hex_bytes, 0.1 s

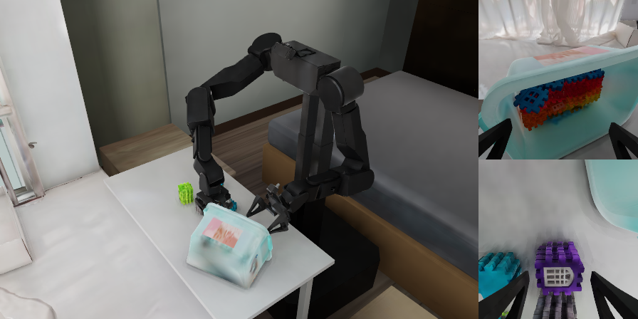R -95 1036 1173, 1 100 -1, -77 0 -64, 68. L 62 942 1013, -78 33 -53, -55 2 83, 99. Camera 1081, 0 56 83, 100 0 0

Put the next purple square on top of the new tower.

8008008008008008009D780080080080080080001D
